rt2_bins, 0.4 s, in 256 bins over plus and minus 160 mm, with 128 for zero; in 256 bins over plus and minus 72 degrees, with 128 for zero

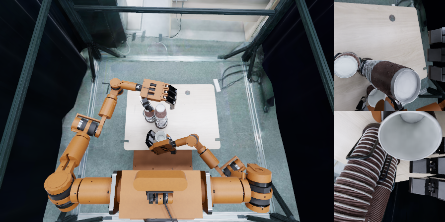R 331 4 102, 89 -13 -43, -27 -92 -29, 55, tips -128 -44 139, -172 -124 126, -133 -141 128, -106 -164 118. L 476 32 385, -9 15 -98, 57 -80 -18, 92, tips -131 49 137, -184 152 123, -159 181 122, -131 205 111. Camera 78 -10 1463, 32 -1 -95, 0 -100 2

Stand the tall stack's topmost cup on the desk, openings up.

0 128 128 124 128 128 128 87 127 129 128 123 123 131 111 114 128 109 111 126 129 128 111 128 128 128 65 128 128 128 128 128 128 128 128 128 129 127 128
